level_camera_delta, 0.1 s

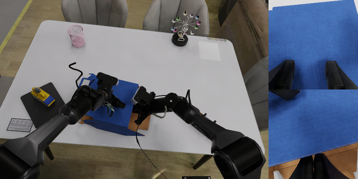R 66 721 328, -59 78 23, 45 8 89, 0. L -39 672 352, 24 85 47, 91 -4 -41, 39. Camera 814, 8 86 51, 100 -9 0

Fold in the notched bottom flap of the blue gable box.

R504493505506501500500 L488526493493500507501
